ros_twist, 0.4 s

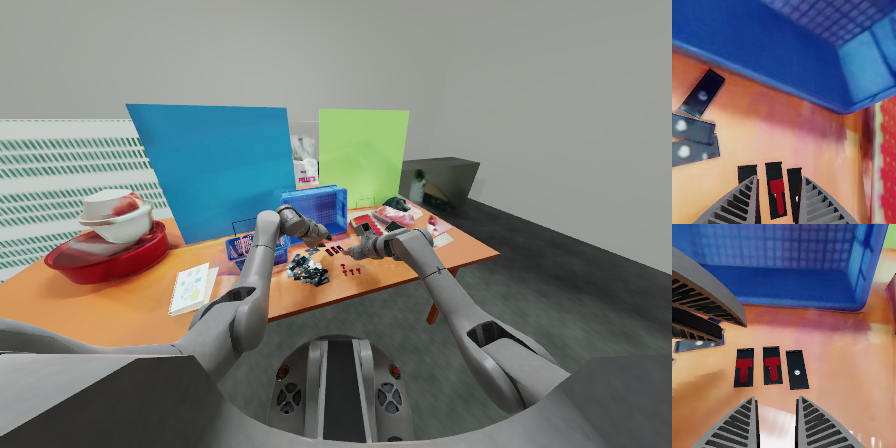R 437 -35 59, 68 40 -62, 51 -86 0, 28. L 489 60 72, 64 -32 -70, 32 -72 61, 29. Base. Camera -238 23 588, 87 -1 -50, 0 -100 1

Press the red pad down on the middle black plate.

finished: true
